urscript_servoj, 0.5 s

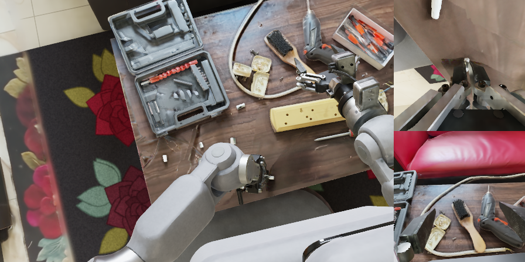R joints -90 69 25 115 19 -27 8, 419 -216 194, 80 11 -59, 14 -99 0, 88. L joints 58 -70 29 -91 -138 -25 -59, 170 -75 13, -12 -40 -91, 96 -29 0, 7. Camera 150 118 1274, 14 -3 -99, -22 -98 0
servoj([-1.5758, 1.2115, 0.4388, 2.0008, 0.3401, -0.4716, 0.1335]) # right
rq_move(0) # right
servoj([1.0134, -1.2165, 0.5070, -1.5927, -2.4023, -0.4402, -1.0277]) # left
rq_move(235) # left

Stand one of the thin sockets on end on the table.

servoj([1.0106, -1.1298, 0.5924, -1.8004, -2.2592, -0.4623, -1.0362]) # left
rq_move(255) # left
